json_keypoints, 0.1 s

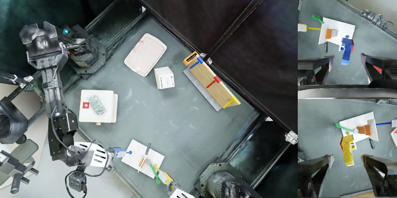R -131 -256 217, -9 32 -94, 0 95 32, 53. L -212 22 222, 10 -33 -94, -48 81 -34, 53. Camera -29 -15 885, 11 10 -99, 69 -72 0
{"right": {"points": [-121.2, -294.9, 330.6, -131.4, -290.6, 205.7, -131.4, -221.6, 229.3]}, "left": {"points": [-223.9, 61.5, 335.0, -229.9, 51.1, 210.1, -194.5, -8.0, 234.8]}}

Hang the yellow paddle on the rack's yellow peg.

{"right": {"points": [-123.1, -293.2, 333.8, -152.6, -285.3, 212.0, -116.9, -223.1, 229.8]}, "left": {"points": [-226.3, 57.9, 334.5, -245.7, 34.8, 212.6, -182.9, 0.4, 231.6]}}
